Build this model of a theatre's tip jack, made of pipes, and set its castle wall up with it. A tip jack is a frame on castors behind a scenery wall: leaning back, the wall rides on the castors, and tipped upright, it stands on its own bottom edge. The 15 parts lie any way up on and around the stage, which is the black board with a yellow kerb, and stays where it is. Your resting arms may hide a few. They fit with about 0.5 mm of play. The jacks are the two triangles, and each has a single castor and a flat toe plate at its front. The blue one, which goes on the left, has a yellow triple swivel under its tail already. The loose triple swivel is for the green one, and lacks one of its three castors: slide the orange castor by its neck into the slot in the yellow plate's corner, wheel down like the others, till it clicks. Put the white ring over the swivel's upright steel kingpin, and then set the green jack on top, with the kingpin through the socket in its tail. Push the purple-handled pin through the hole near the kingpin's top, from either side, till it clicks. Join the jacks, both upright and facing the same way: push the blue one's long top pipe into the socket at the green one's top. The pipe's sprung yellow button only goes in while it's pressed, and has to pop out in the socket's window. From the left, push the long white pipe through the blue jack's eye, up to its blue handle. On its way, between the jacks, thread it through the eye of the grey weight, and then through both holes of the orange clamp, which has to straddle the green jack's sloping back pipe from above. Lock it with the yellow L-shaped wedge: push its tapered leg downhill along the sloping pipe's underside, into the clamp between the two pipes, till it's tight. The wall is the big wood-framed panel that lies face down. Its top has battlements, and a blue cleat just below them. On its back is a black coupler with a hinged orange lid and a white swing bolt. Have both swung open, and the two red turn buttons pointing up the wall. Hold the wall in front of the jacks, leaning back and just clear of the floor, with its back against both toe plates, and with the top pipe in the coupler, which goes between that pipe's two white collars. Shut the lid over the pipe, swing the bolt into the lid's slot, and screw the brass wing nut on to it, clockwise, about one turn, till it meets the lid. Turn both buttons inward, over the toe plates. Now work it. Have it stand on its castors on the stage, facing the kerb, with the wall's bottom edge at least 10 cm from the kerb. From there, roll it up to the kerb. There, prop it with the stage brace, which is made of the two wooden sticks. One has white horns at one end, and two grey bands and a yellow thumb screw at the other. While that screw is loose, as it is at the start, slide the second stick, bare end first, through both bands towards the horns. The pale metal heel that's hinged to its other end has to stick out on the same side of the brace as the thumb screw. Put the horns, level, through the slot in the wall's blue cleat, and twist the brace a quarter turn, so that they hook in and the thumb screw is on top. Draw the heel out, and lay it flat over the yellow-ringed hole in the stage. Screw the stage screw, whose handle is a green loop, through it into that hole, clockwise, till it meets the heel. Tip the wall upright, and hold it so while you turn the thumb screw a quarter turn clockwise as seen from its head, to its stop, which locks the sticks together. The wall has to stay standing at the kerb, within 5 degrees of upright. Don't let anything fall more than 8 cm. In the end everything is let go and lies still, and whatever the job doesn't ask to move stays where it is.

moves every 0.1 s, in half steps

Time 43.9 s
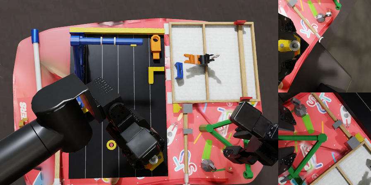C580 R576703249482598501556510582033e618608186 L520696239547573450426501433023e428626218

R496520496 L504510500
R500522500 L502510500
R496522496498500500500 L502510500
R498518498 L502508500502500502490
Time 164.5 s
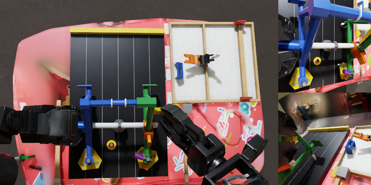C580 R525678268447552567505580441012e600620153 L474696259549587501503499400021e409631181

R500506494
R500506494
R500506494
R500506494
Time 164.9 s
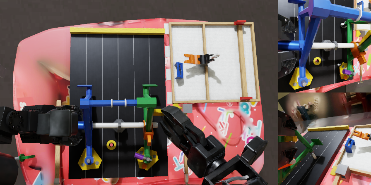C580 R526679267447552567505581441012e600620153 L474696259549587501503499400021e409631181

R500508494502500500490
R498508494
R498506494
hold
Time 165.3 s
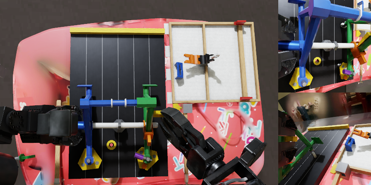C580 R526680266447552567505581442012e600620152 L474696259549587501503499400021e409631181

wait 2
R500504496
R500508494
R500510492
R500512490
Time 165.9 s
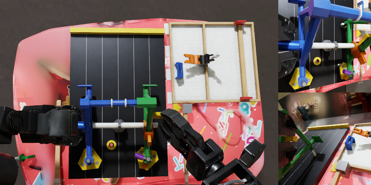C580 R526681265447551567505581442012e600619152 L474696259549587501503499400021e409631181

R500512490
R500512490
R500512490500498498490
R500512490
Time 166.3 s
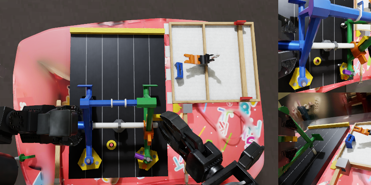C580 R526683264447551568505582442012e600619151 L474696259549587501503500400021e409631181

R499514488
R501514488
R501512490
R499514488
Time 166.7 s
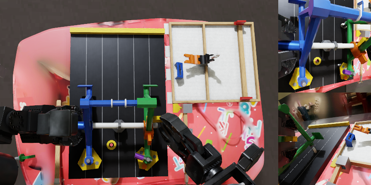C580 R526684263447550568505582443012e600619151 L474696259549587501503499400021e409631181

R499518486
R501520484
R501522482
R501524480
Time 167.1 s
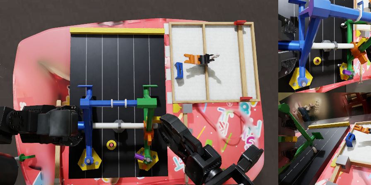C580 R526684262447549569505583444012e600619150 L474696259549587501503499400021e409631181

R501526480
R501528480
R501528478
R501530476494500496490
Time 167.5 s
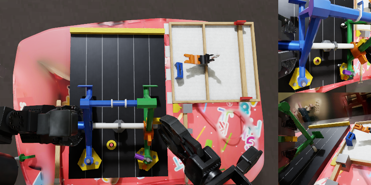C580 R526685262447549569504583445012e600619150 L474696259549587501503499400021e409631181

R501530478494500496490
R501528478494498498490
R501514490494498498490
R502504498492498496490
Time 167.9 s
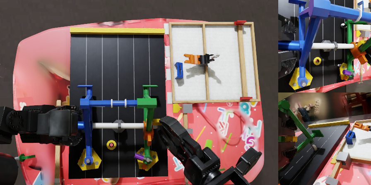C580 R526686261447550568505582443012e600619150 L474696259549587501503499400021e409631181

R500504498494498496490
hold
R502504498
R502504498
R502504498
R502504498
R502504498
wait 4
R500502498500500500514
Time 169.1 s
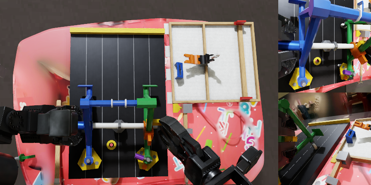C580 R526686261447551567506581442012e600619150 L474696259549587501503500400021e409631181

R500502498500500500507
hold
hold
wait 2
R515482481
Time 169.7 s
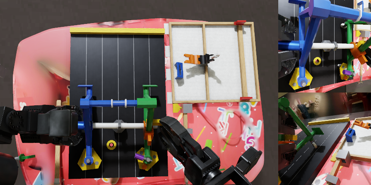C580 R526686260447552567506581442019e601618150 L474696259549587501503499400021e409631181

R532466462
R527474471
R532482504490502497505 L501500512
R547484528480504495505 L499502524
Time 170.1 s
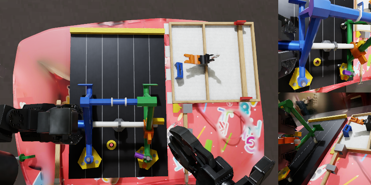C580 R533684255448558563507576436021e605612147 L474696260549587501503500400021e409631183

R551484556480506493508 L501502528
R541494568478506491506 L501502524
R527494561484504493500 L503502516
R527498561484504495507 L501502516
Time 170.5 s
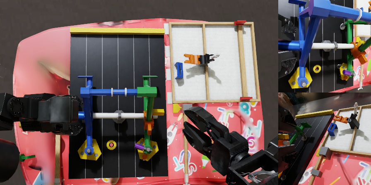C580 R541684265454571553508564423028e607616157 L474696265549587501503500400021e411631187

R529506563478504493506 L501502518
R527500559486504493500e489530559 L501502516
R525500559484504495507e485528563 L501502516
R529508561476504493506 L501502518
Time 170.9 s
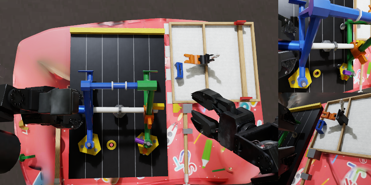C580 R547687275459581541510549413035e605621170 L474696269549587501503500400021e412631190

R527498561484504495500 L501502516
R523500559484504495507 L501502516
R527508561476504493506 L501502520
R523500559482504495500 L501502516
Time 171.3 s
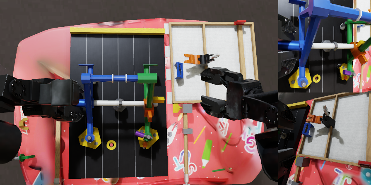C580 R553689286464589529509534406042e603624187 L474696273549587501503500400021e413631194

R525502559484504495507 L501502516
R527510559476504493505 L501504518
R525502555482504495500 L501502516
R523502557484504495500 L500502506
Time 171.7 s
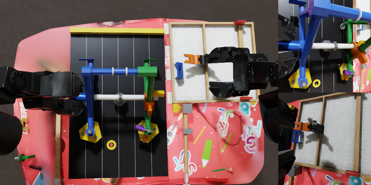C580 R558691296469594515508519402047e599623203 L474696277549587502503500400021e415631196

R523512551480504493500
R519506553482504495500 L502502496
R512502533490502497500e495472556 L502502496
R505510522494502498500e502474538 L500502496
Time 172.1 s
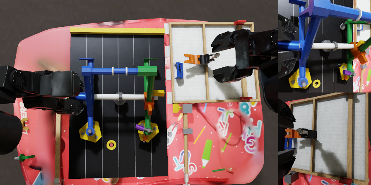C580 R562693304472596505506507400047e595619216 L474696277549587502503500400021e415631197

R509520514494500496500 L500502496
R503520514494500498500 L502502496
R499514514496500498500 L502502496
R499510512498500498500 L500502496
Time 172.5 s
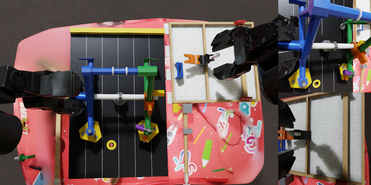C580 R563697305474596501506503400047e593617221 L474696277549587502503500400021e415631197

R499508512498500500500 L500502496
R501510512496500500500e497482524 L502502496
R501510512e497480524 L502502496
R504506510498500496500 L500502498
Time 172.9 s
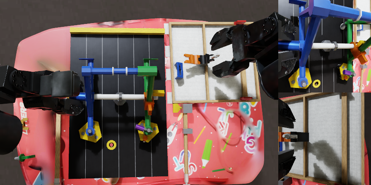C580 R563699307474596499505501400047e591614225 L474696277549587502503500400021e415631197

R500502506 L500502498
R494498504 L502502496
R496496504 L502502496
R496496504 L502502496
R496496504 L502502496
R496496504 L500502496
R496498502 L500502498
L500502498
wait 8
R494516502
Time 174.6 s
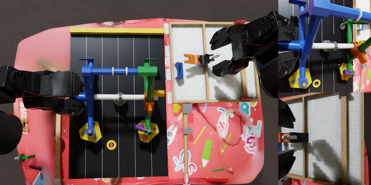C580 R563700308474597499505500400047e590614226 L474696277549587501503500400021e415631197

R488532503
R494526498
R498520500
R496520504
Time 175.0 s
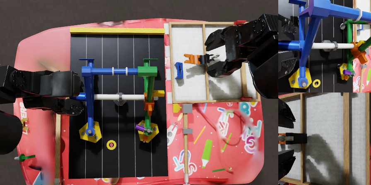C580 R561705308474597499505500400047e587615228 L474696277549587501503500400021e415631197

R494522500
R498518500
R502510500
R500508500
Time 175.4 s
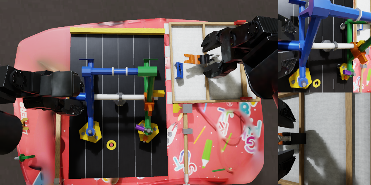C580 R559709308474597499505500400047e584615229 L474696277549587501503500400021e415631197

R500512500
R498514500
R500514500
R502508500500502500463
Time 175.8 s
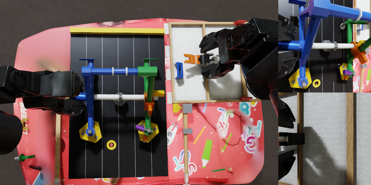C580 R559711308474597499505500400043e583615230 L474696277549587501503500400021e415631197

R504502500500502500463
R504500500500500500471
R504500500500500500485
R504500500500500500485
R504500500500502500485
hold
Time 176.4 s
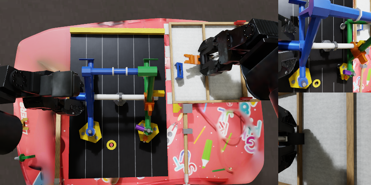C580 R559711308474597499505500400026e583615230 L474696277549587501503500400021e415631197

hold
hold
hold
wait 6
R502478504 L500502500500500500514
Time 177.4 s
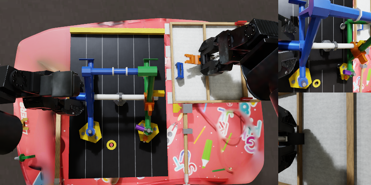C580 R559711308474597499504500400026e583615230 L474696277549587501503500400022e415631197

R506458508 L500502500500500500511
R503466512 L500500500500500500509
R499466510 L482458505
R502456508 L462424504
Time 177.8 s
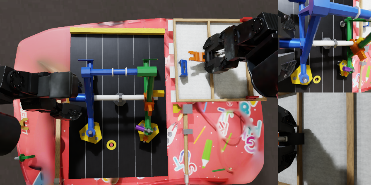C580 R561704308474597498504499400026e586614229 L472692275549587499502498400031e413630196

R500466510 L467442512
R496486506 L487478511
R496496502 L500494504
L498494504
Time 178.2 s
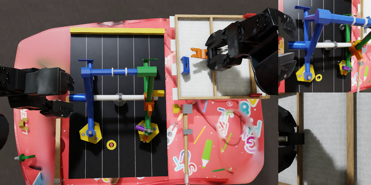C580 R561701309474597499504500400026e588614228 L469688276549587500503499400031e411629196

L498494504
L498494506
L498494506
L498492506
L498492506
L498492506
L498492506
L498492506
L498496506
L498498504
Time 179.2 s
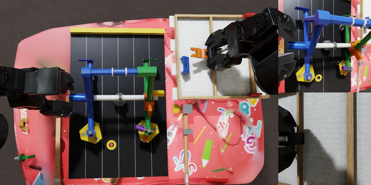C580 R561701310474597499504500400026e588614228 L469687276549587501503499400031e411629196

hold
hold
R496470496506498508490 L504484494500496492500
R492440492511496515490 L509468486497490484500
R496430492513496515490 L511466481495488482500
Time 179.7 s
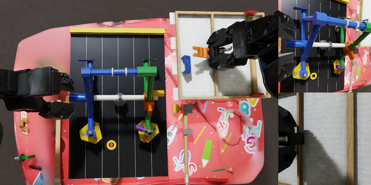C580 R560693309467594503506505400026e594614223 L470683275555583502507498400031e410630193

R490430493515498517490 L515468479495488480500
R487430489517500521490 L523470477495488478500
R491436488517500521490 L521474479493488478500e501506472
R491436488515502519490 L523474479493488478500e502506470
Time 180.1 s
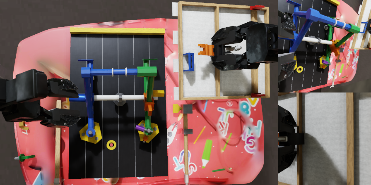C580 R557679307454588513505517402026e602614214 L475677270567574503514491401031e411632187

R489432489517504521490 L521472477495488478500
R492436490515504519490 L523474477495488480500
R493438486515506519490e503524448 L521474477495488480500
R489430489517510521490e491536442 L523470477495486476500
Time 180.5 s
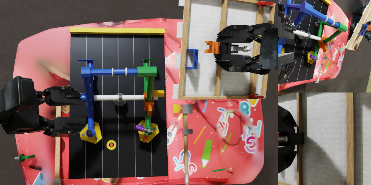C580 R555665304442578524497528404026e606617204 L479671266577563507521485403031e414633179

R489438487515510519490 L521476479493488478500
R491436488515512519490 L521476479493488480500
R489432487515514521490e473536449 L523470479495486478500
R491440486513512517490e460542456 L521474479495488480500
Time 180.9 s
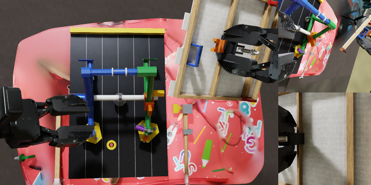C580 R552652302434565537485537408026e603623193 L484666261585551512526477406031e419635171

R483442481513514517490 L521476477493488478500
R479440473515518517490 L525470477493486476500
R476452469513514515490e447538443 L521476479495488480500e510496459
R470468461511516515490e426542432 L521476479495488480500e504494460
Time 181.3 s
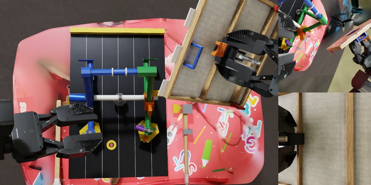C580 R548642297432553550470542414026e593630181 L488660257591538518530469410031e425636163

R462472454513520517490 L523474475493488478500
R466480454511516513490 L523476479493488480500
R466490452511518513490 L529484487495488482500
R459496448513522513490 L540486492495490482500e507494472
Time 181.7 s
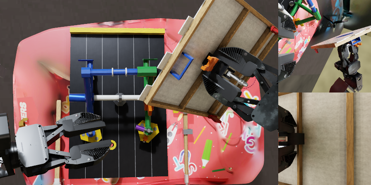C580 R541639288435541564453546424026e581634164 L494655254594526525533461414031e430636156

R457500448511516511490 L540488492495492484500e491492480
R455500448511516511490e479470403 L520496491498498492500
R457502448513520511490e489458398 L508500494
R455508442508516510490 Le474494501
